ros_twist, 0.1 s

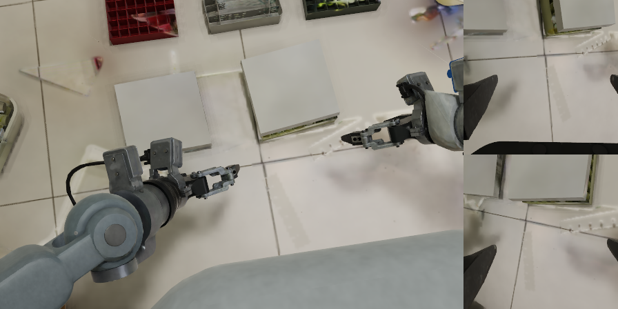R 324 -216 182, 23 51 -83, 25 -85 -46, 101. L 292 43 182, 34 -48 -81, -7 -87 49, 101. Camera 103 37 1208, 20 -3 -98, -14 -99 0

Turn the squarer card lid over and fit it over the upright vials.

finished: true
